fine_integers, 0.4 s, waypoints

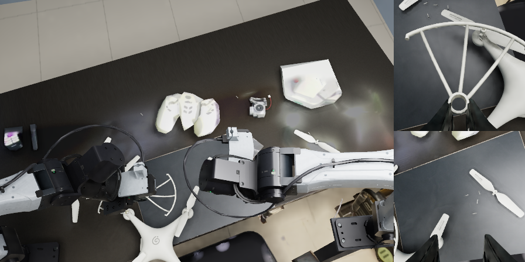R 127 -65 178, 46 24 -86, 3 -97 -25, 37. L 109 128 119, 4 -60 -80, -100 -4 -2, 14. Camera -162 13 1010, 43 -3 -90, -8 -100 -1
12745,-6485,17796,-28061,393,-6833,3721,10892,12777,11932,18942,-18275,6488,1448

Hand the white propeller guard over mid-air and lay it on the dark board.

12734,-6478,17801,-28041,403,-6852,3581,16053,6106,13349,19880,-17349,8021,1094
